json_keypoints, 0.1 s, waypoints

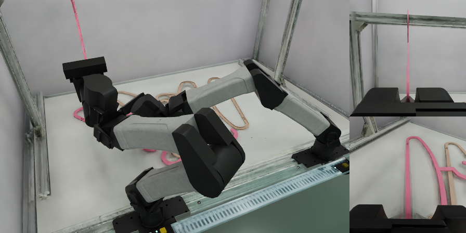R 288 253 19, 71 40 -58, 53 -85 7, 31. L 308 364 277, 96 -7 26, -9 -100 4, 3. Camera -414 422 629, 75 -33 -58, -41 -91 0
{"right": {"points": [202.9, 205.2, 88.8, 274.9, 274.4, 17.5, 301.8, 231.2, 21.0]}, "left": {"points": [192.9, 372.9, 245.4, 307.4, 352.9, 277.3, 309.4, 375.8, 276.3]}}

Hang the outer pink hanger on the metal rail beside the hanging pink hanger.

{"right": {"points": [204.3, 204.8, 83.9, 273.2, 275.2, 10.2, 302.5, 230.1, 14.3]}, "left": {"points": [196.2, 375.5, 246.4, 310.5, 358.2, 280.2, 311.8, 378.1, 280.1]}}
